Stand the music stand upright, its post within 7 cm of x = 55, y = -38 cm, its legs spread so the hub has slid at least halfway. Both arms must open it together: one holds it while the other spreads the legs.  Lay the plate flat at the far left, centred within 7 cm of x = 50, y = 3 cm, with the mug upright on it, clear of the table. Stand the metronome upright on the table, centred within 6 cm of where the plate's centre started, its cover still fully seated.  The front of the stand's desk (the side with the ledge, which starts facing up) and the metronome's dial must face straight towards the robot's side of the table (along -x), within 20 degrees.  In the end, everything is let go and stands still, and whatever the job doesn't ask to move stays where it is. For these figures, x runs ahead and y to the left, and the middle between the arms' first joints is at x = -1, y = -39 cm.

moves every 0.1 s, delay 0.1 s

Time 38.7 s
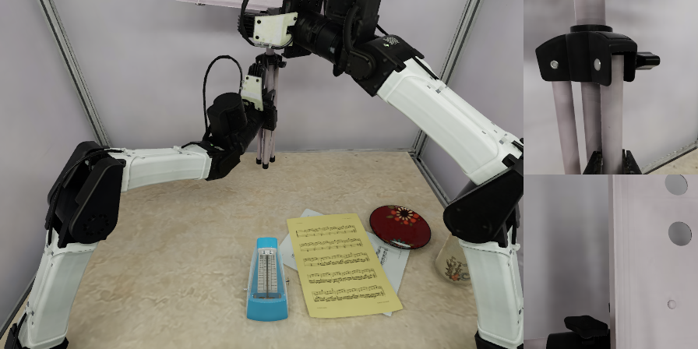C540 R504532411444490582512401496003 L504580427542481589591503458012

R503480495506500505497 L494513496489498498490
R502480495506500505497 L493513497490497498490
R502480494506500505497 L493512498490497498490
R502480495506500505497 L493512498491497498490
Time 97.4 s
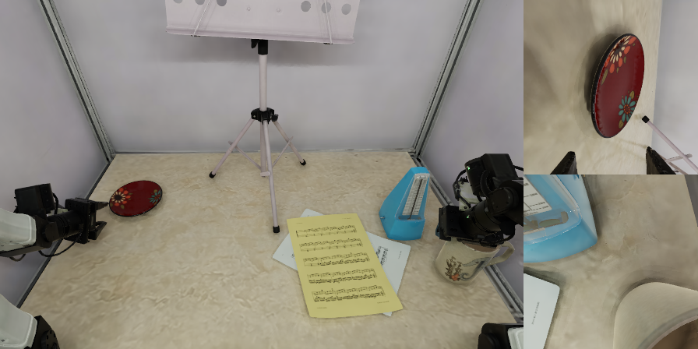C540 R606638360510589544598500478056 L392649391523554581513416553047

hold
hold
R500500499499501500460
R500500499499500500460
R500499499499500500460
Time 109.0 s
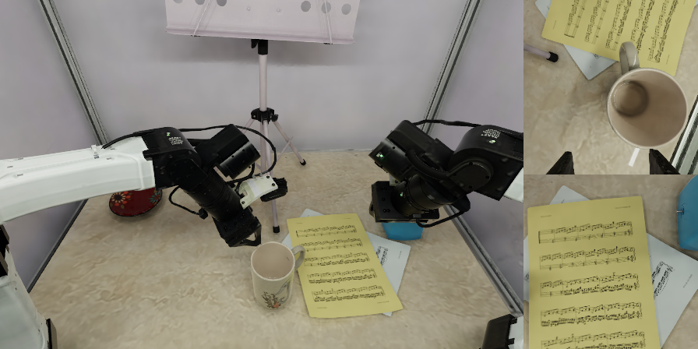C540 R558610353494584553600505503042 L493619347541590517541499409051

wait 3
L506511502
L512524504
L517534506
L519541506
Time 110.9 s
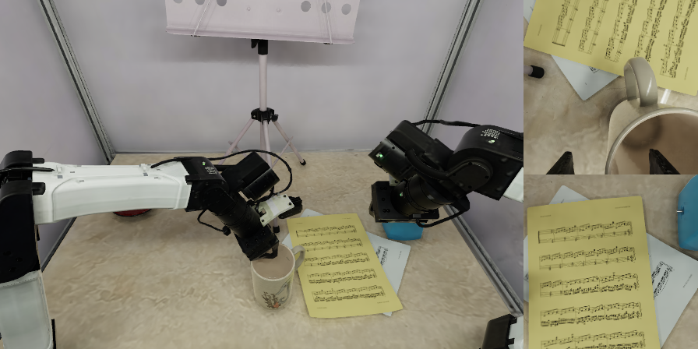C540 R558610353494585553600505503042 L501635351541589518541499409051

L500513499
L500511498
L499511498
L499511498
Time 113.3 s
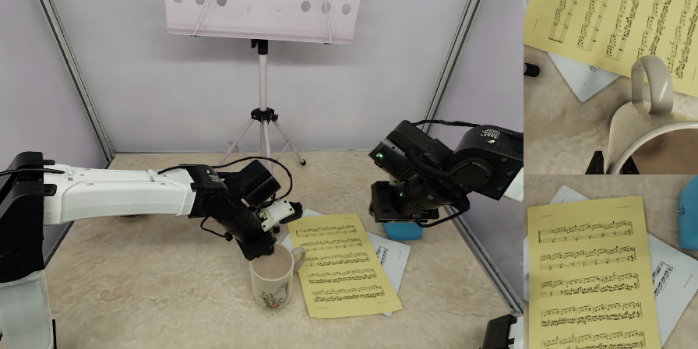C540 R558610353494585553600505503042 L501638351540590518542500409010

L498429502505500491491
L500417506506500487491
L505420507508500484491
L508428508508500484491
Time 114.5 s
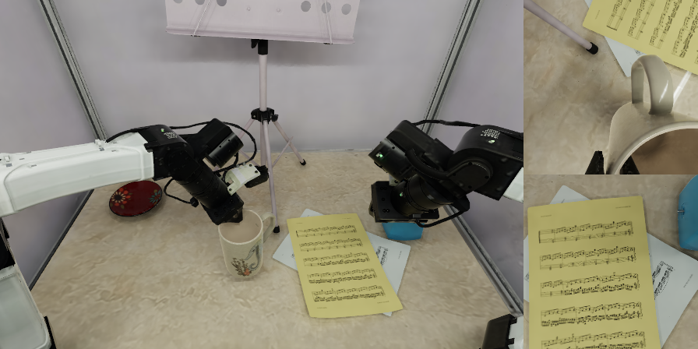C540 R558610353494585553600505503042 L483623363536590524553502415010

L469466523503498490491
L469464523504498490491
L470463523505498490491
L471463522505498490491
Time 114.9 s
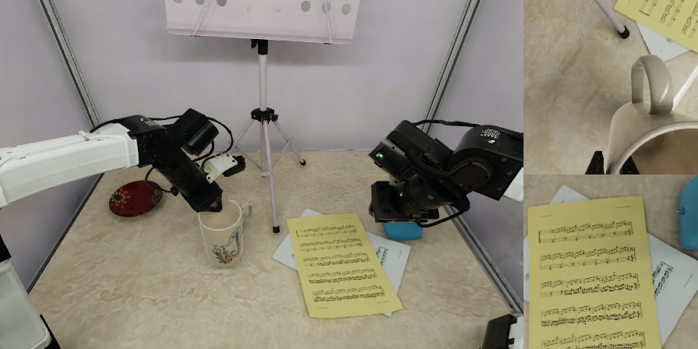C540 R558610353494585553600505503042 L471623371533591525559501419010

L471464522505499490491
L470464522505499490491
L470464523506499490491
L471462524506498490491
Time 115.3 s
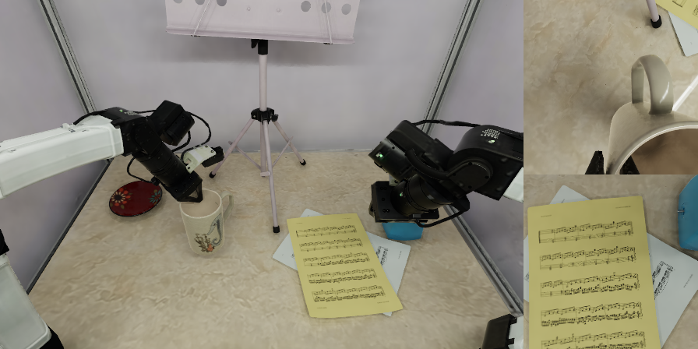C540 R558610353494585553600505503042 L459623378531592525564500423010

L473461525507498490491
L474461527507499490491
L475461529508499490491
L475464531508499491491
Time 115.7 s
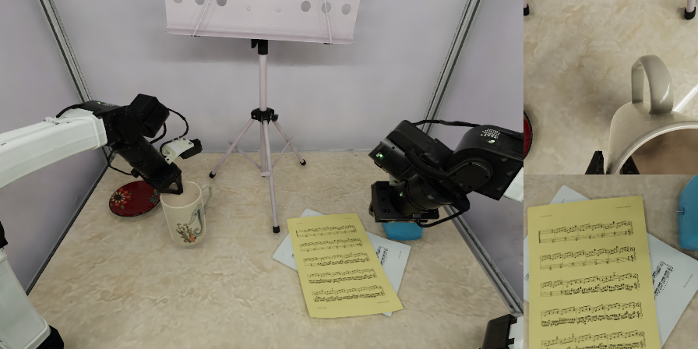C540 R558610353494585553600505503042 L446622384529592527569499428010

L474469531507499492491
L474474531505499493491
L473475530505498493491
L473474531505498493491
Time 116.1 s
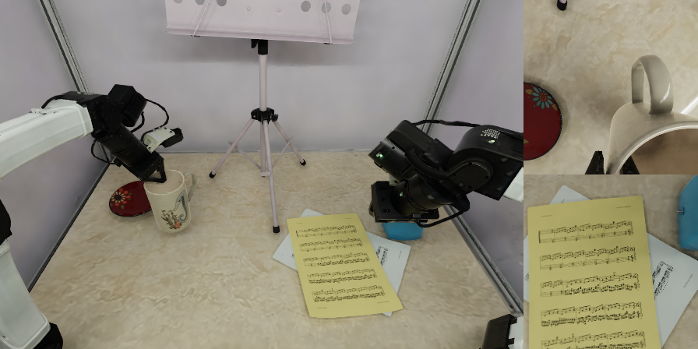C540 R558610353494585553600505503042 L435620392527592529574500433010

L473473530506498492491
L473473530506498492491
L472474530507498493491
L472475530506498493491
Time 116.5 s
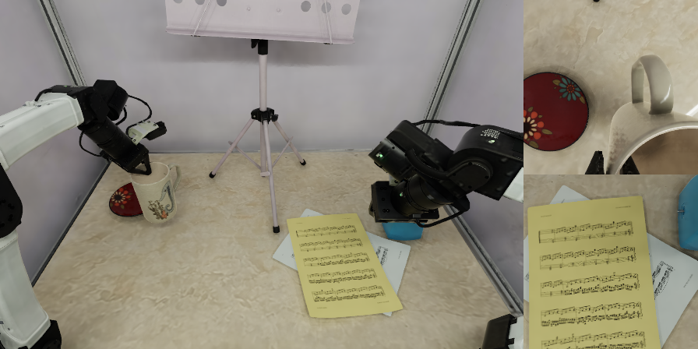C540 R558610353494585553600505503042 L423621400525592530578499438010

L472475530507498493491
L471475530507498493491
L470476529507498494491
L470476529507498494491
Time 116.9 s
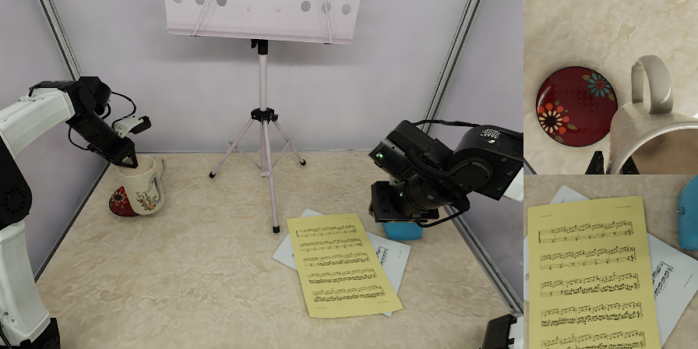C540 R558610353494585553600505503042 L411622408522592532582499443010

L471477529507498494491
L471478529506498494491
L471479528506498494491
L470480527506497494491
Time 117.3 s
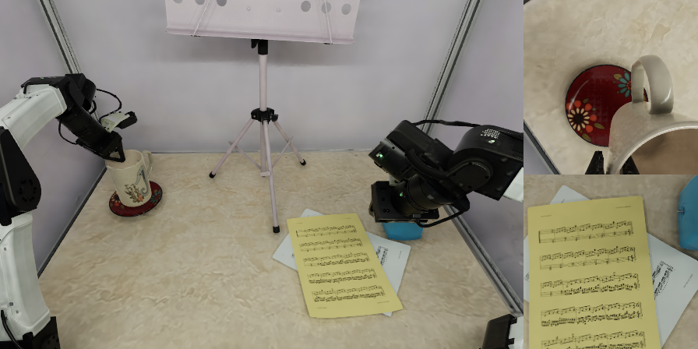C540 R558610353494585553600505503042 L400623417520592533586500448010

L478490520506499494491
L486499514506500494491
L497495508506502494491
L504498509507502494491
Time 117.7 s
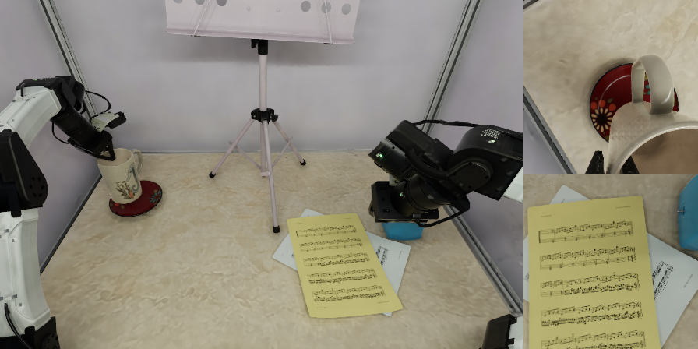C540 R558610353494585553600505503042 L391627422518593532588499452010

L506497511509503494491
L506499512510503494491
L506494511510502494491
L506485513512502495491
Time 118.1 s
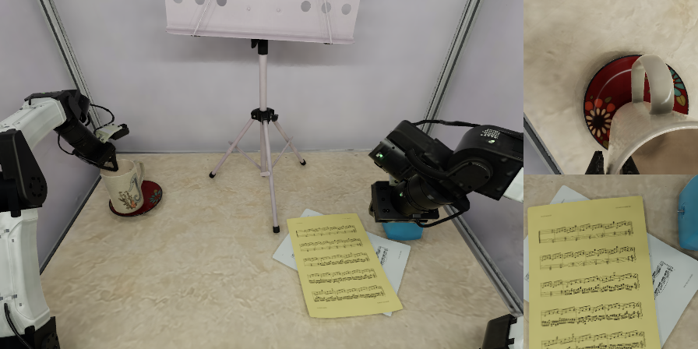C540 R558610353494585553600505503042 L391636422519594530588497452010

L505483511511502495491
L503484505508502496491
L502485505507502496491
L503488505507502496491
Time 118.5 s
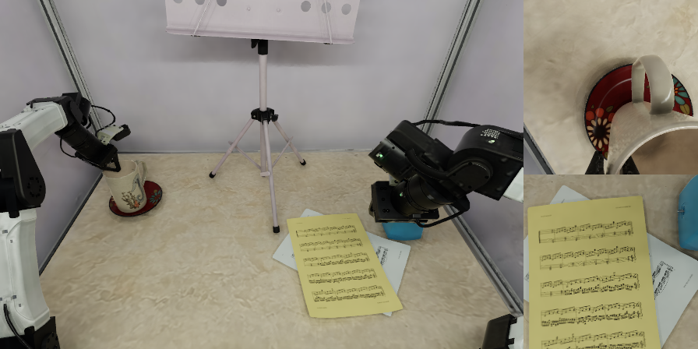C540 R558610353494585553600505503042 L391637423520592533588498452010

L504491505507502496491
L504494505506502496491
L503494506506502496491
L503494506505502496491
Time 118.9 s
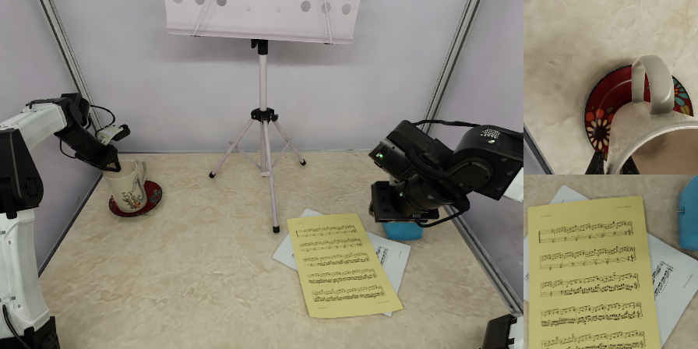C540 R558610353494585553600505503042 L391637423520592535588499452010

L502494505505502497491
L502494504504501497491
L502494504504501497491
L501494504504501497491
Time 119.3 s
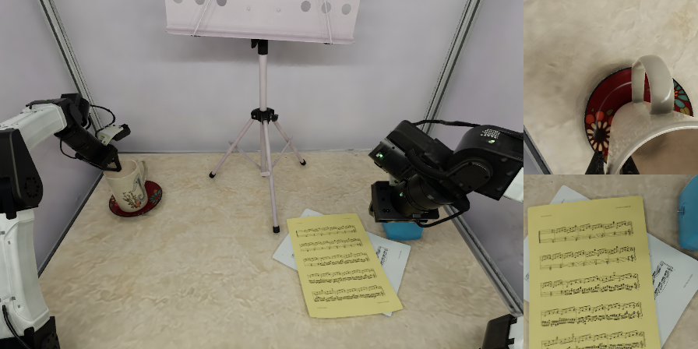C540 R558610353494585553600505503042 L392637424521591536587499452010

L502494504503501497491
L502494503503501498491
L501494501
L501494501
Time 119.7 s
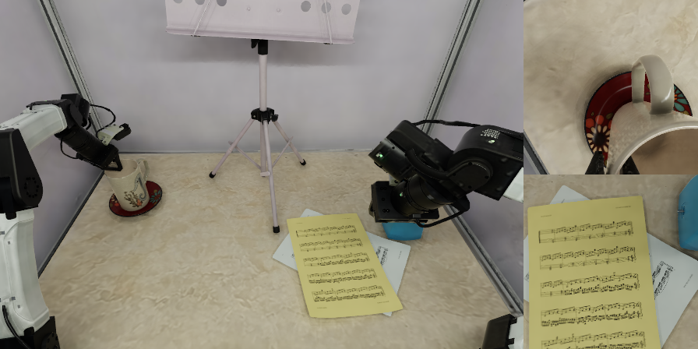C540 R558610353494585553600505503042 L392637424522590537587499451010

L500494500
L500494500
L500494500
L500494500
L500495500
L500495500
L500495500
L500495500
L500495500
L500495500500500500534
L500495500500500500534
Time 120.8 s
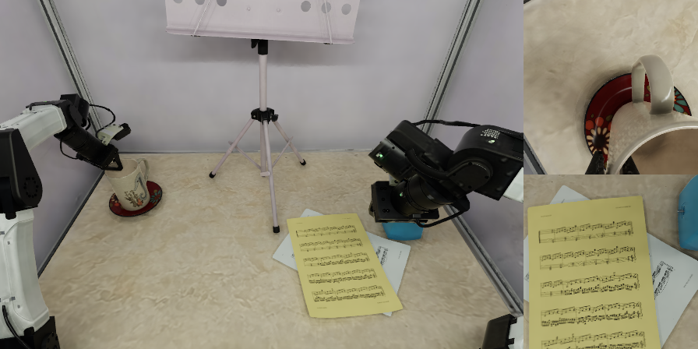C540 R558610353494585553600505503042 L392637425523590538587498451011

L500495500500500500529
L498498499
L497503498
L497505497
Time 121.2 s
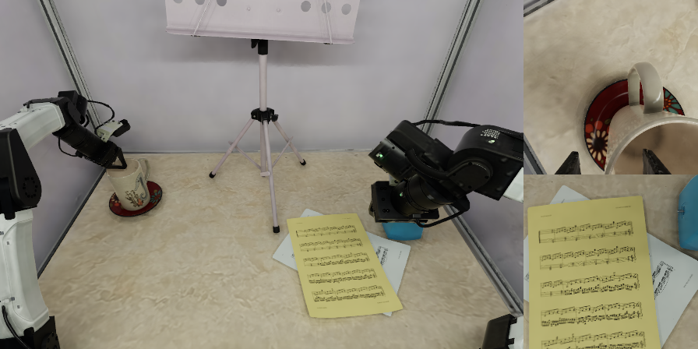C540 R558610353494585553600505503042 L393635426525588540587498450042

L497506498
L497494499501499502500
L496483500504499502500
L496472501506499502500
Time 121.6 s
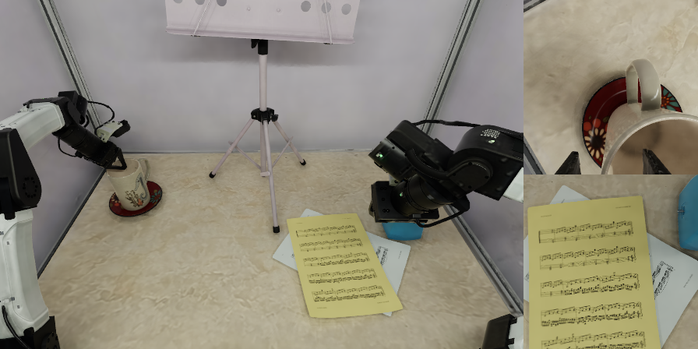C540 R558610353494585553600505503042 L393635425526589539587497450042

L496463501508499503500
L497459501509499502500
L498460501509499502500
L498474500506499502500
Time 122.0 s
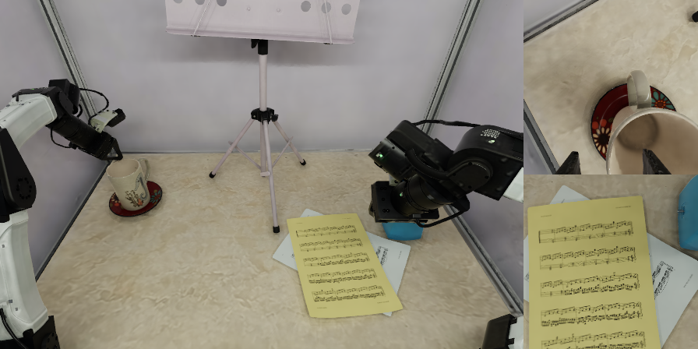C540 R558610353494585553600505503042 L393624425524586546587502450042

L498488501503500501500
L498499500
L498504501
L498504501
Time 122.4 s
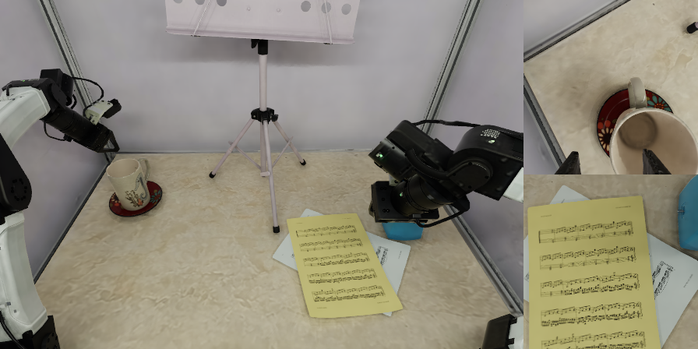C540 R558610353494585553600505503042 L393619425524584549587505450042

L499504502
L499503502
L499503502
L499503502
L499503502
L499504502
L499504501
L500505501
L500504501
L500505501
L500504501
L500504501
L500504501
L500504501
L500503501
hold
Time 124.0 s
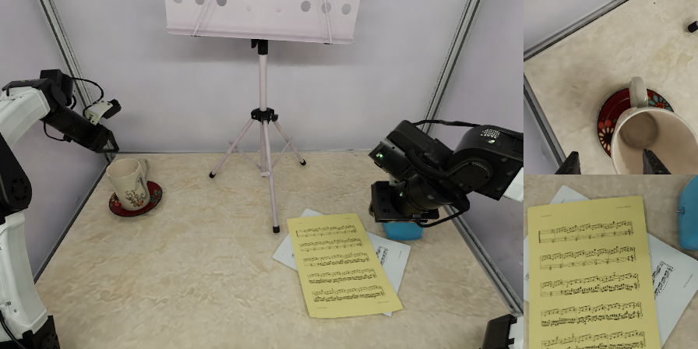C540 R558610353494585553600505503042 L392619425523584549587505450042

hold
hold
hold
